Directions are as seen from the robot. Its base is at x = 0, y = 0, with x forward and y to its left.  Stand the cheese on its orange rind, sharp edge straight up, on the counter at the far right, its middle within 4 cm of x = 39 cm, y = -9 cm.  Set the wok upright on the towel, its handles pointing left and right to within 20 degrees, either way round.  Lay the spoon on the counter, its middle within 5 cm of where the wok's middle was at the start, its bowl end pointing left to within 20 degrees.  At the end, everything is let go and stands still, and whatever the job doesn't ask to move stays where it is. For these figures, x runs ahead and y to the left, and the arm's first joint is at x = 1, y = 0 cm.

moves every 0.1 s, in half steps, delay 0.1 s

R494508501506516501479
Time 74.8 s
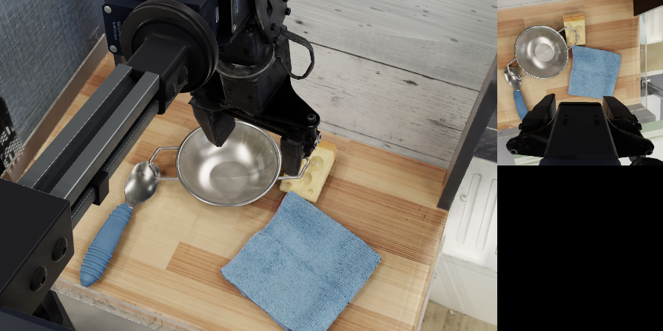C556 R502612326511599501414509550056

R487510509512528499479
R485514508512530497488
R483514508514530500500
R481514508514530500500
R481510508516532500500
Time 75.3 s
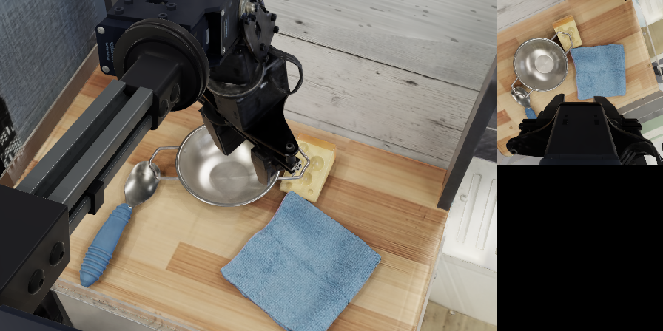C556 R501616327512599505433504574036

R479512508516530500500
R481512508514528500500
R481510508514528500500
R481510510516528500500
R481512508516528502500
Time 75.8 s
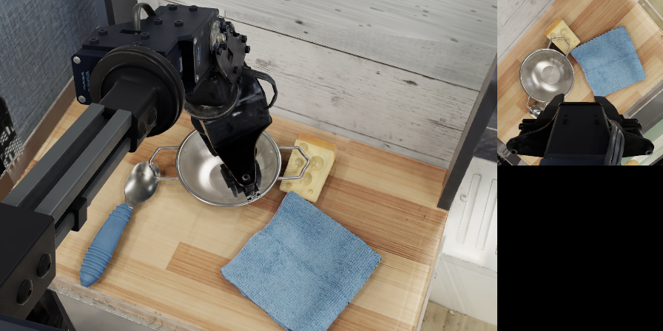C556 R497621329514598513465493593036

R481512508516528502500
R483512508516528502500
R481512508516528504500
R481512508516528504500
R483510508516528504500
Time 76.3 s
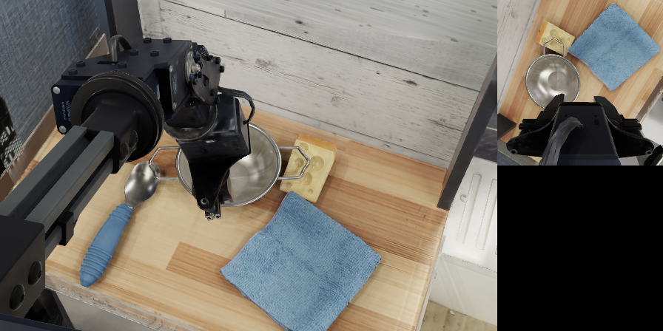C556 R494625330516597520494481598036

R483512508515528506500
R483514510515528506500
R483516508515528506500
R481516508515528506500
R483516506513526506500
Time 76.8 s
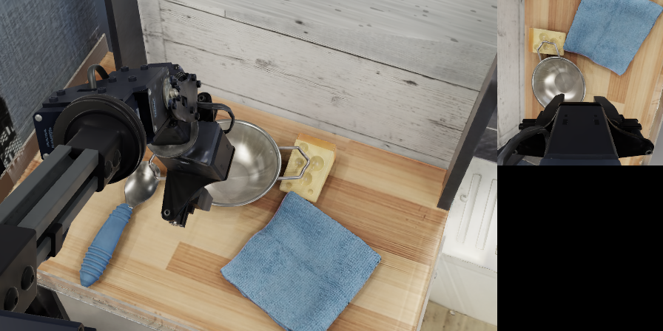C556 R492628332519594529530466589036

R485516506511520505500
R487512505507512505500
R491514505506506503500
R493514507506506503500
R493516505504506502500
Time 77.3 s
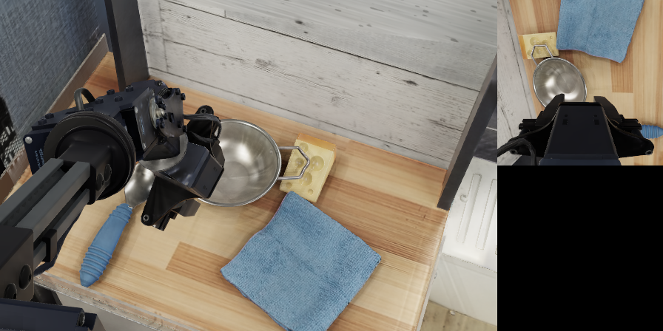C556 R491631333520592533545461580035

R491514507504504500500
R491510505
R492504503
R494502503
R494502503
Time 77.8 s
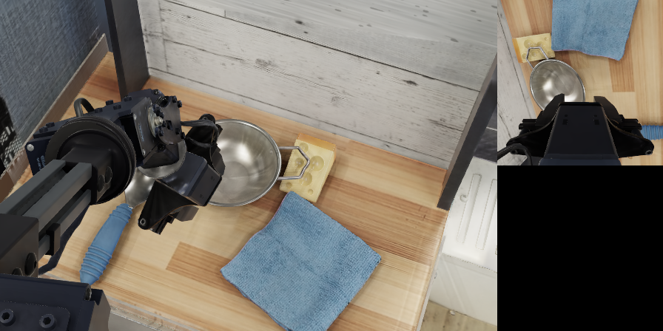C556 R491633333521592534549460577035

R494502503
R494502503
R496500502
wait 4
R506518505
R509538509500496500500
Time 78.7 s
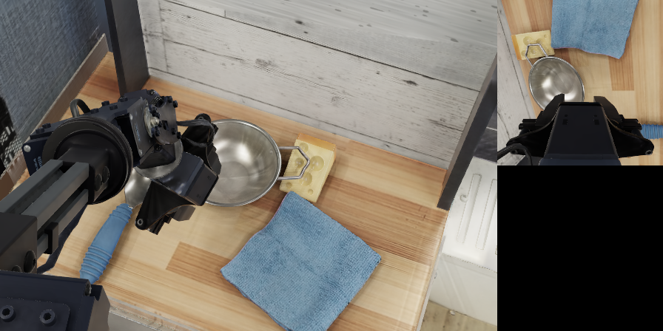C556 R490634334521591536547459578035

R513548506
R516546502
R512536499
R508526499
R506514499498502502464
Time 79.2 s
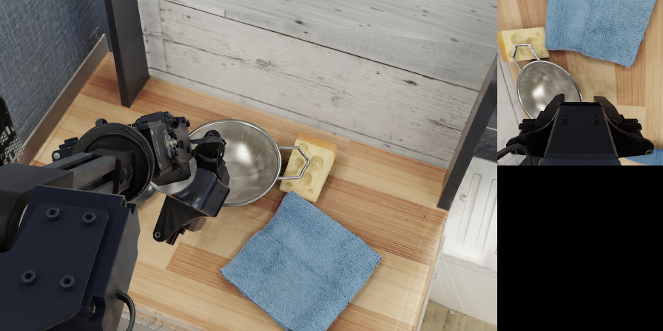C556 R492643336520591536545459580035

R504506498498502502464
R504502498500504502479
R502500500500502502495
R502500498500502502495
R502500498500504500495
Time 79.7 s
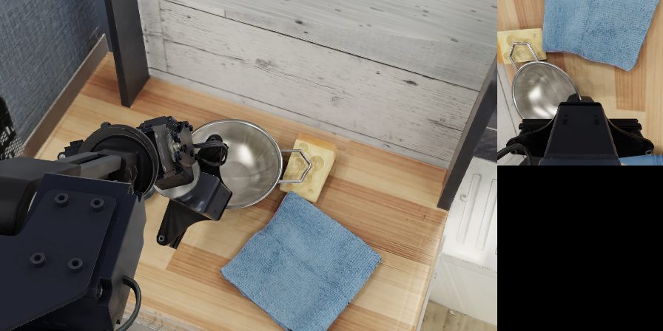C556 R492644336520592535544460580005

R502482500
R500464500
R502444500
R501430506
R501446510508500501495
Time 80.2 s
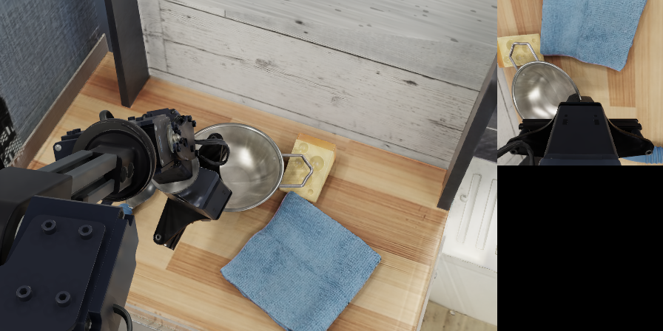C556 R492640334520593530546464581005

R499472508508500501495
R502490504
R502490504
R502488504
R500490502
R500492504
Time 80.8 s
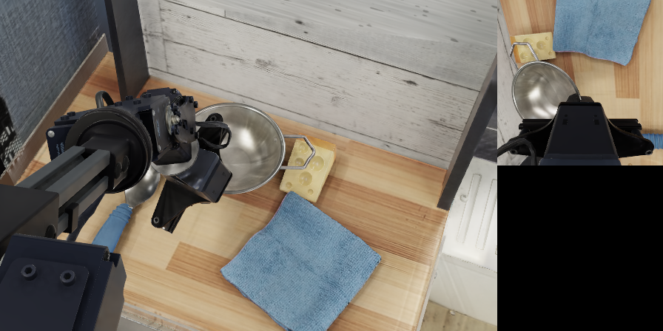C556 R492635335519593532546463581005

R502494502
R500496502
hold
hold
hold
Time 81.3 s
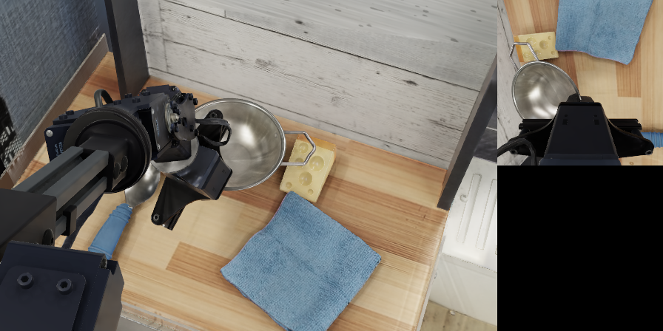C556 R492635335519592533546462580005

hold
R511502477500510500495
R523504456500520500495
R533506439498528500495
R536510430496530500495
R529508441498526498495
R526514451498522498495
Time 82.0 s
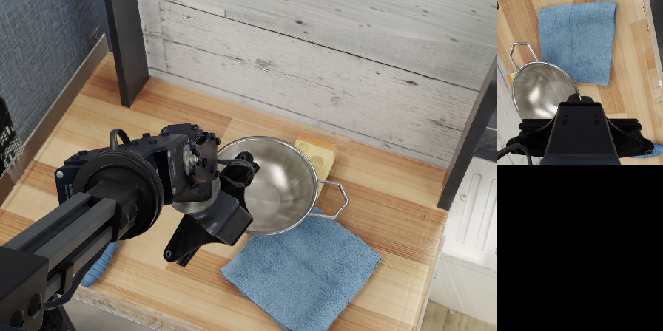C556 R499635323526593528563462568005

R521520458500518498495
R519520460500518500495
R514518465498514500495
R513512477498510498495
R506516485498506498495
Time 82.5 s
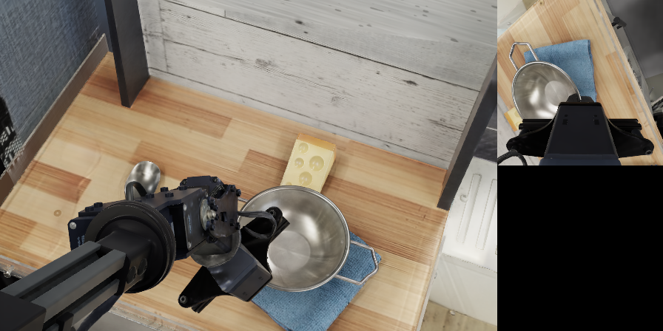C556 R503638315530592525571461559005

R501520490
R501522490
R501522492496502502495
R499524490
R499524490
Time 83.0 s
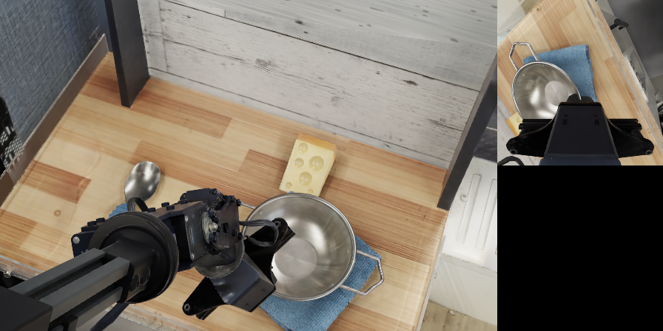C556 R504640315531591527572459556005

R499520490496502500525
R499516490496500500525
R499512490494498501517
R497512490494498501500
R497512490
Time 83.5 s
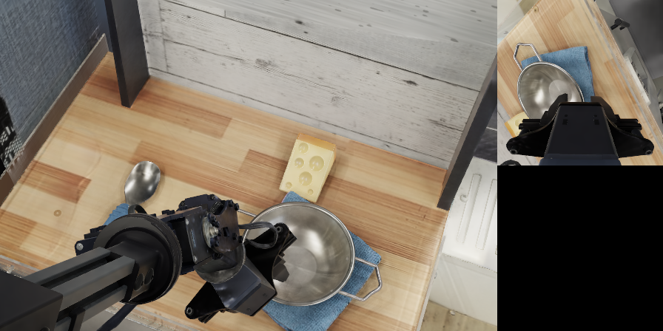C556 R504641315532591527572458555028

R497512490
R499508494
R498504498
hold
hold
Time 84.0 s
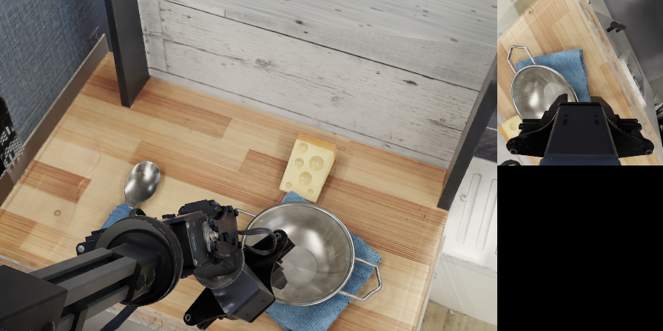C556 R504643314531592525572460556028

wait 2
R498476500
R496454496502504502500
R497438506513518506500
R500432518525528509500
R505438531527530511500
R512442538527532511500
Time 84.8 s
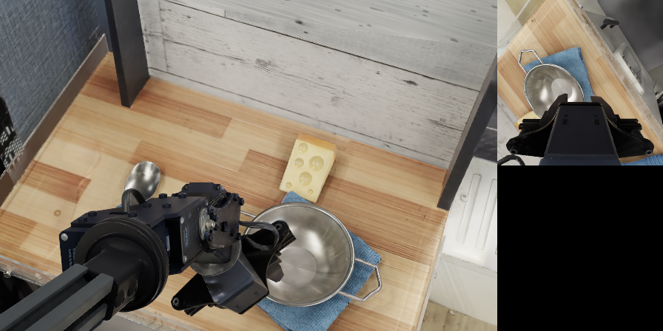C556 R503633314529592527582462542028

R517456546525532513527
R520468553524532515527
R524482555522532517516
R524494555520532518500
R524496557520532518500
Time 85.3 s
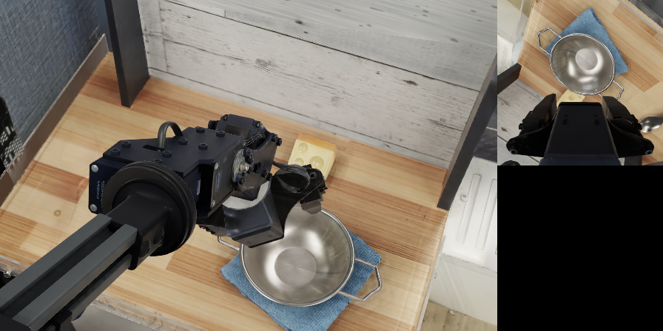C556 R508626326527589537594468509055

R523496559520532518500
R524498557520532518500
R524500557520530520500
R514502534513518512500
R515504530511516509500
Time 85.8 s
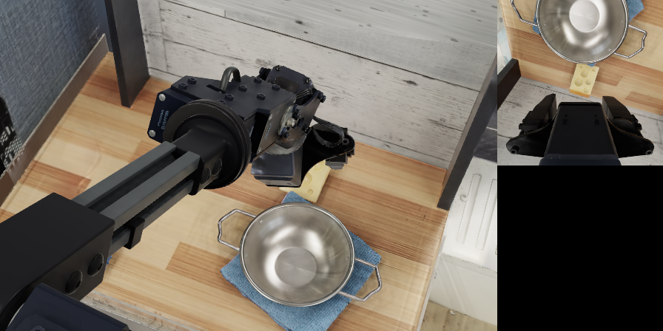C556 R513626338524587543597482483055

R514504536513518512500
R514508534513518514500
R510504521509512509500
R506506515505510507500
R505510513507510507500
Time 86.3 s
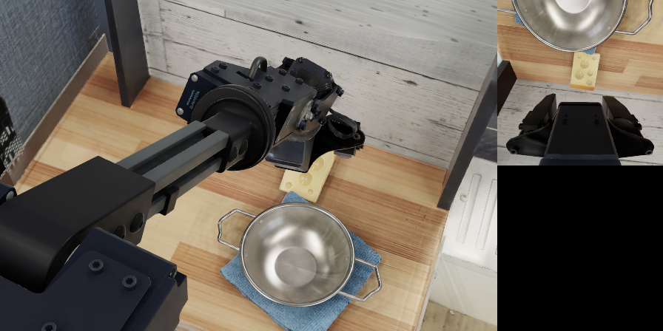C556 R516629343523586547595492470055

R505510513507508507500
R505510509506506505500
R503510508506506505500
R503510508506506505500
R503508508504506504500
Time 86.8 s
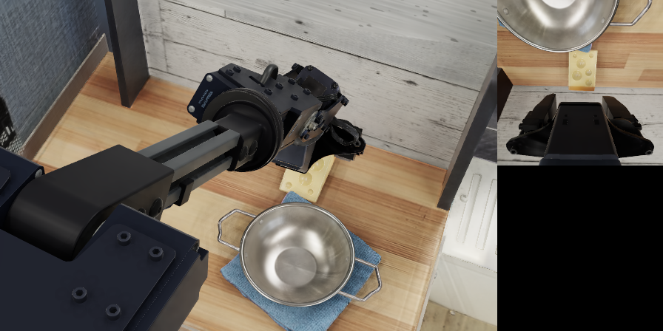C556 R516632345522584549593497463055

R502504504
hold
R502496504
R504496504
R502496504
R502498502
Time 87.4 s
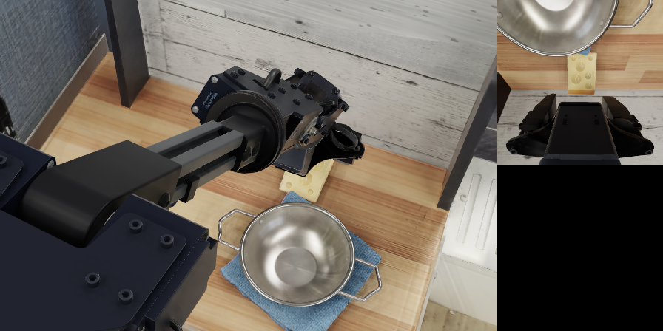C556 R516633345521585549593499462055

R502496502
hold
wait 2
R500518502
R500536502502504500500
R496548500
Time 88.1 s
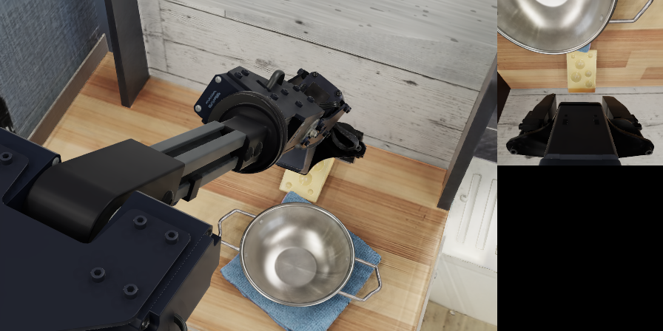C556 R517634347523583551592500460055

R493550495
R493540493
R493532493
R494516495496498500460
R493510495496498500460
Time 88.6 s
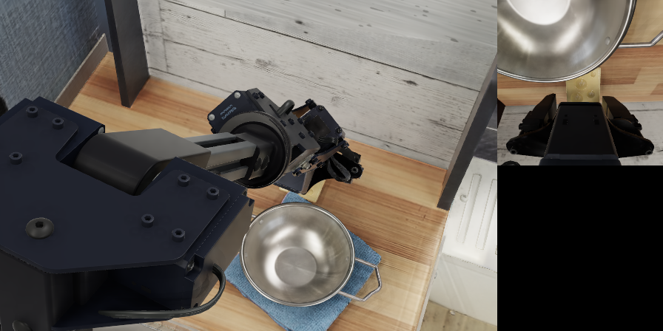C556 R518642347523583551591500458048

R494506495498498500460
R494506495498498500465
R494504495498498500465
R494504495498498502465
R494486495
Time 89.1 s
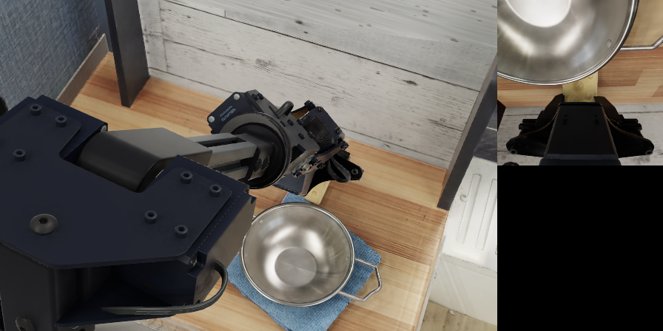C556 R518642347524583551591499458035

R494466497
R496446500
R500430504
R503446506504498496490
R505468509507498495490
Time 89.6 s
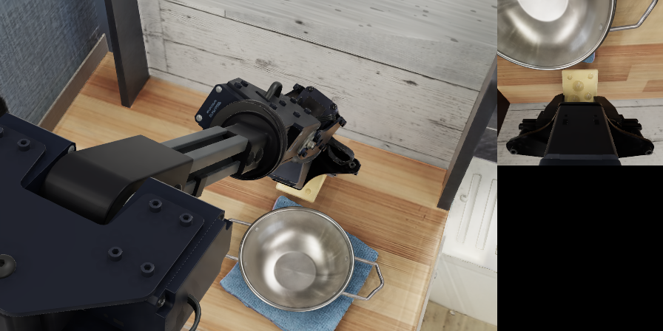C556 R516637345521586547591500459035

R502486504
R503486506
R501488506
R502488504
R502488504
R502492504
R502496502
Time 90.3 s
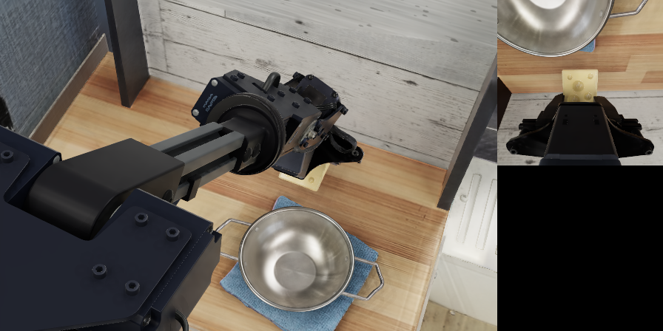C556 R516634346522584549591499459035

hold
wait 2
R503494494495490489490
R503490488493478477490
R498490484491474475490
R496492481487474474490
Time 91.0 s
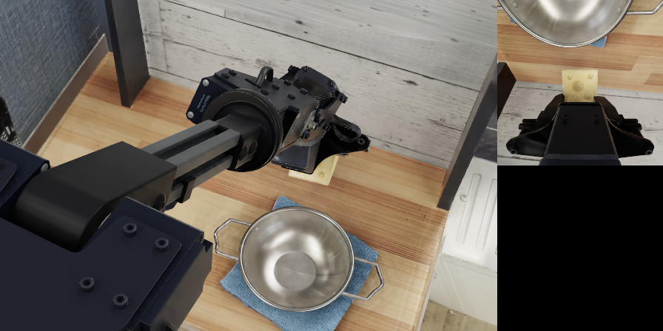C556 R518632345527583549594488468035

R498494480487474472490
R500496482487474474490
R498496480485474476490
R500494480485474474490
R500496480485474474490
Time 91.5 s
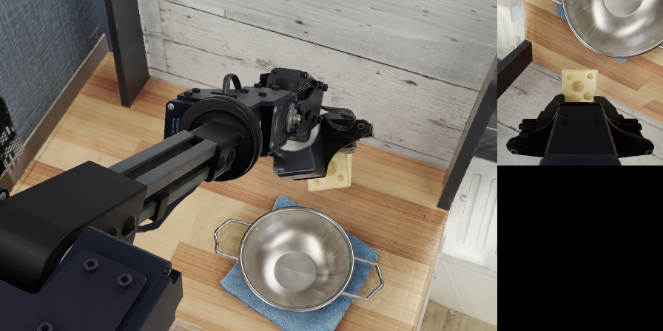C556 R518628341537580547591460497035

R502498480485474476490
R506502481483474476490
R508504481483476474490
R512506485481476476490
R513506489480478478490
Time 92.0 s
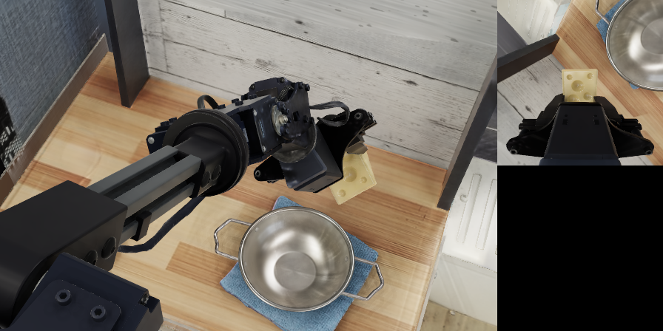C556 R520627338544577546578442522035

R517506494481476476490
R516508498479476475490
R516508500477476475490
R516510502476478477490
R517512506476478477490
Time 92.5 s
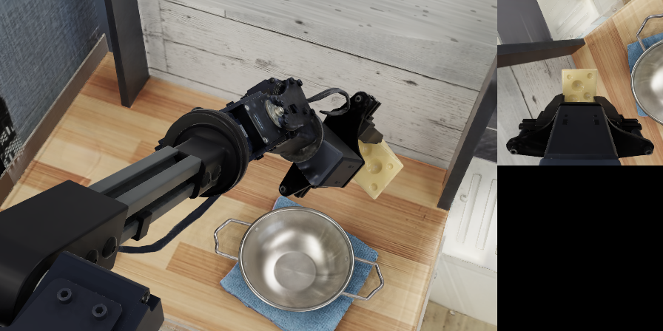C556 R524626338552573544556431547035

R517512506476478477490
R513514508474478477490
R513514508474478477490
R513518508472478477490
R515520506472478477490
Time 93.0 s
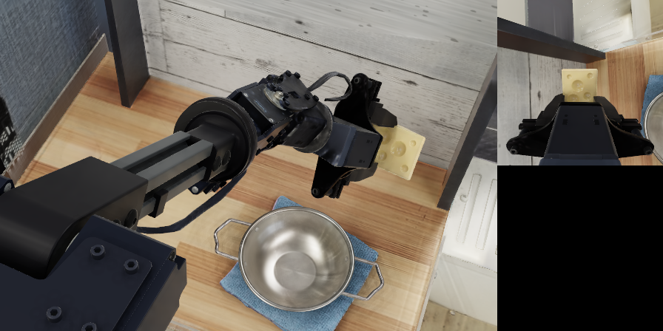C556 R528626340560568542528433569035

R513522508472478477490
R509524505470480476490
R507530505470480478490
R506528503472480479490
R504530500470480478490
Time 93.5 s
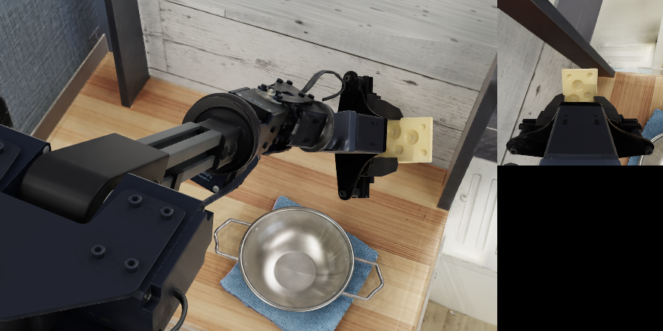C556 R531629342567563539500447585035

R504528500470480478490
R502532500468482478490
R502534498466482478490
R500534498468482478490
R498532496468482478490
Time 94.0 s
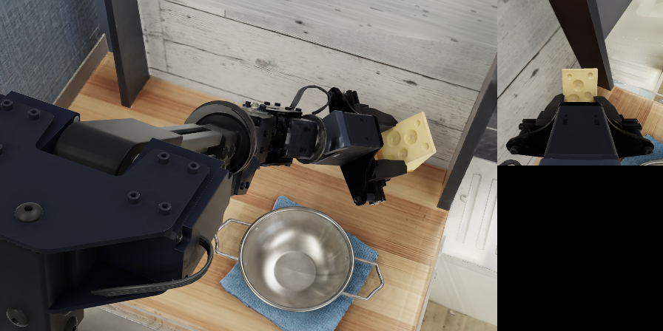C556 R532633343573557536476472593035

R498532496466482480490
R498536496466484480490
R499528494477492487490
R494526495488496497490
R496524496492498499490
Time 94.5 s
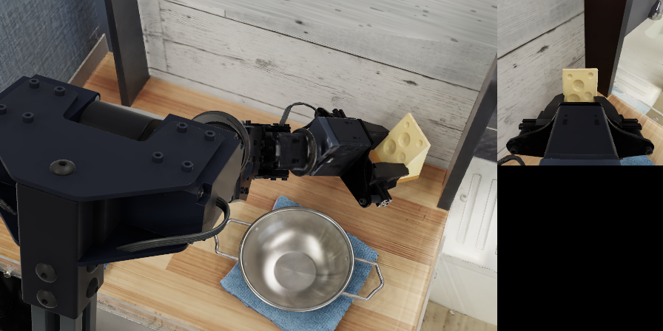C556 R533637343578552534462495592035

R499530494494500501490
R499528494
R499526494494500499490
R499520494494500499522
R499516494496500502522
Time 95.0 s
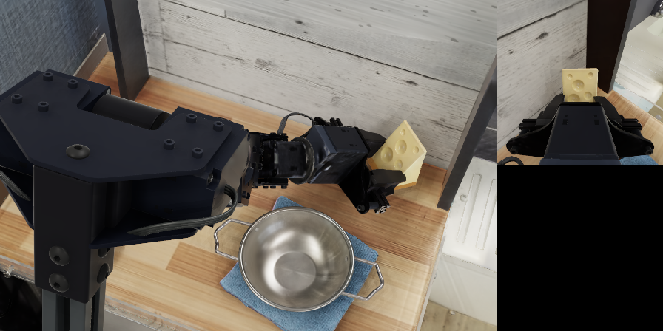C556 R533641343578552534461498592036

R499514494496500502518
R499516492
R499514492
R499514492
R498510496
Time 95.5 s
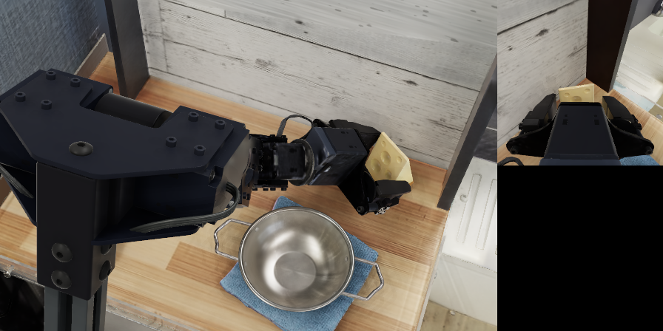C556 R533641343578552534461498592055

R500506498
R500504498
hold
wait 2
R494478497
R489458495
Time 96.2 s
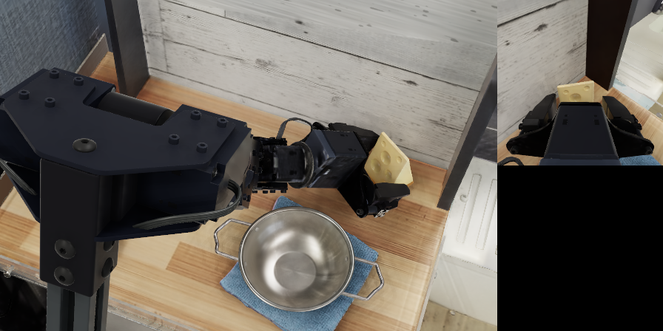C556 R532642343578553533461499592055

R477444487491496507500
R465432486483490512500
R452438482480488516500
R444450477482486520500
R437468473481484522488
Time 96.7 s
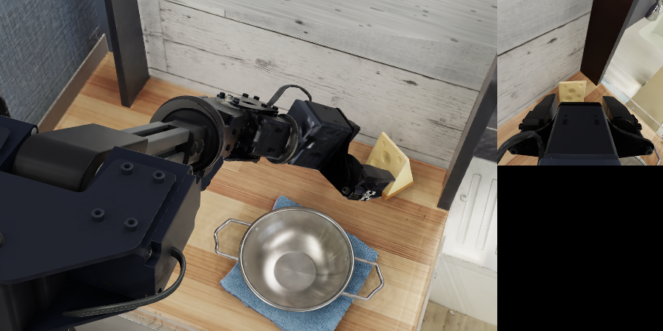C556 R525632338571566527455512589055

R435478470482484520488
R433488470480482520493
R431492468480482520500
R433492470480482520500
R431492472481480522500
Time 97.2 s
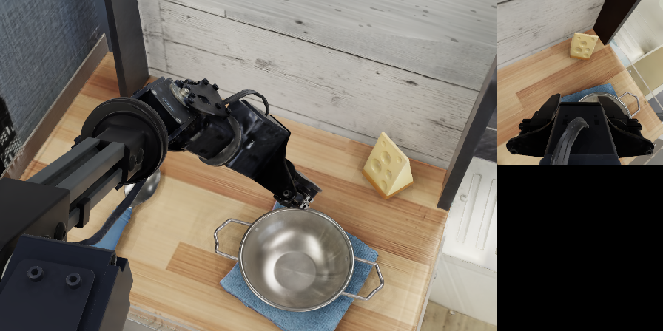C556 R508629331552583521439519577044

R428494476483480522500
R428494478481480522500
R425496485481478524500
R424494491485478524500
R424494499487476525500
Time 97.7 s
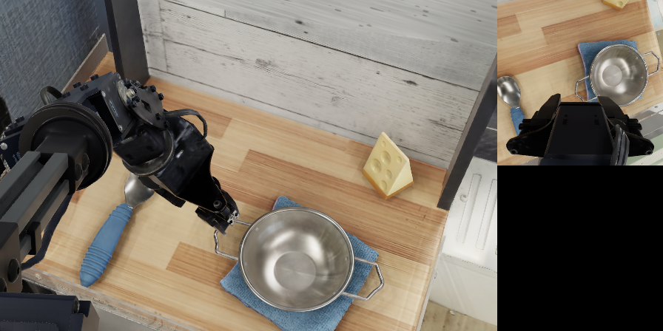C556 R488630324528596508422518560044

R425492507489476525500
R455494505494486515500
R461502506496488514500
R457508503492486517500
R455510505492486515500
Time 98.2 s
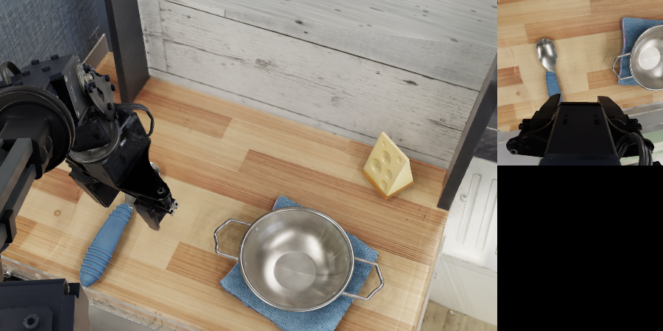C556 R476630324513599506413509549044

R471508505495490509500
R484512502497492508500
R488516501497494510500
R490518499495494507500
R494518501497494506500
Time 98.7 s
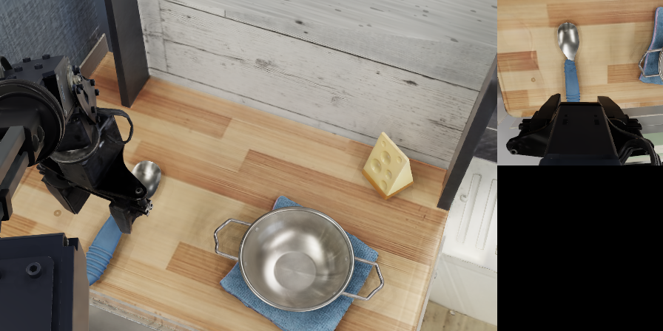C556 R471632325505600502409504541044

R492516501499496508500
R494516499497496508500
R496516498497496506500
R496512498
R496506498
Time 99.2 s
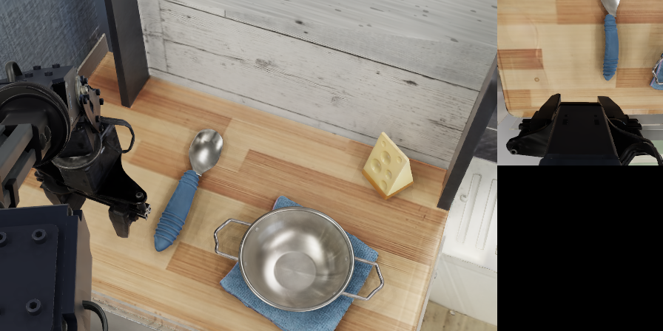C556 R469636325501600501407501537044

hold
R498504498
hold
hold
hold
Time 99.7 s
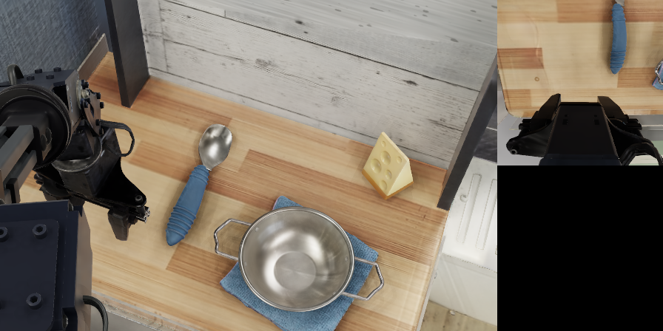C556 R469636325501600501407500537044

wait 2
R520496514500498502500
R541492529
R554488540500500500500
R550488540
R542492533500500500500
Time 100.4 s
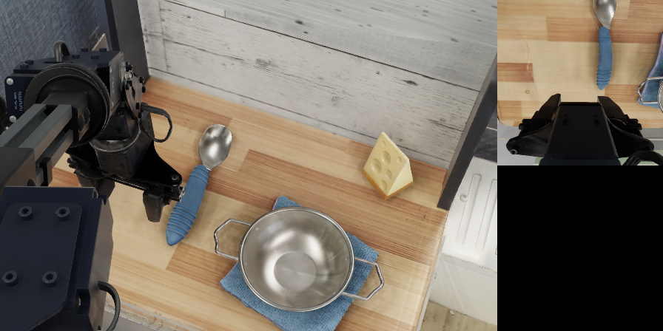C556 R478635331500600500406500534044

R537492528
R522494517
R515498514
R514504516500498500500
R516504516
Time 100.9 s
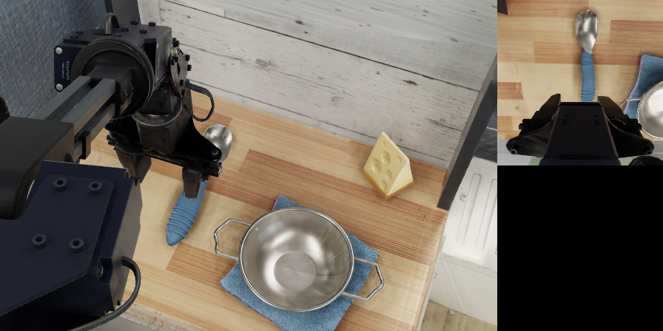C556 R484635335500600500406500533044

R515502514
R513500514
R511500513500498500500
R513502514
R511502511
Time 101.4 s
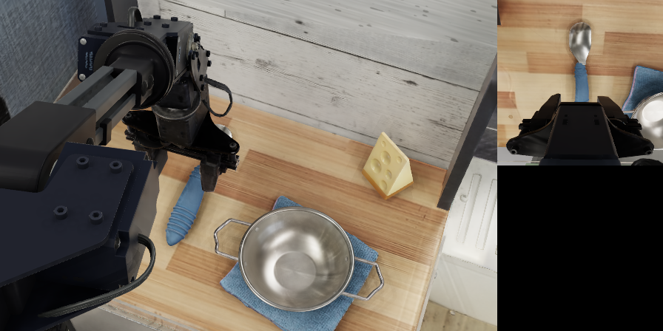C556 R487637337500600500405500532044

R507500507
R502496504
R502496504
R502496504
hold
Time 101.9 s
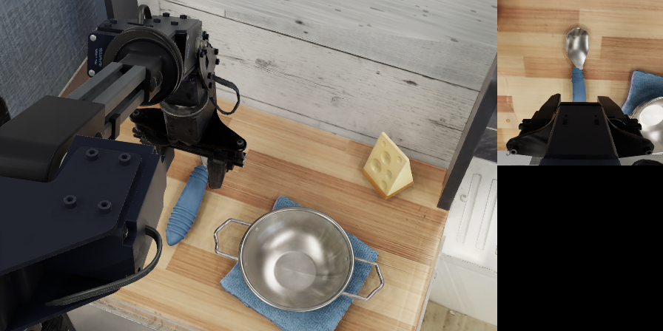C556 R488637338500600500405500532044

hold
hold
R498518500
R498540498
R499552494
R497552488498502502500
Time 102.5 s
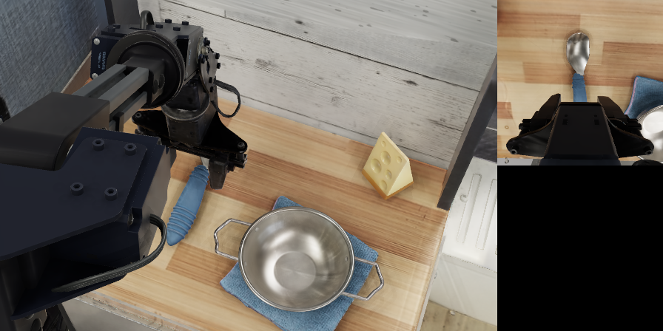C556 R488641339500600501405500532044

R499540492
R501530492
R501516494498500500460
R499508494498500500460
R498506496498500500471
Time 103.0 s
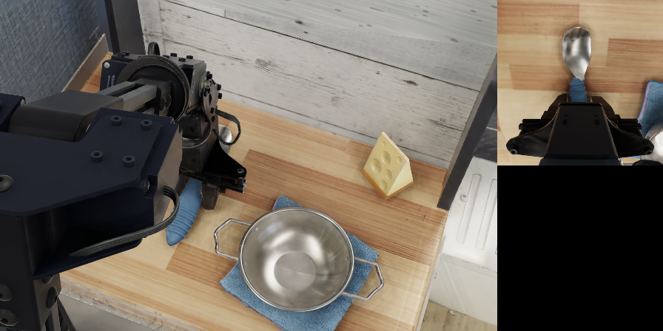C556 R488647338499600500406499533024

R500504496500500500482
R501504494498500500482
R498504496498500500482
R500486496
R500466496
R500446500
R501432506
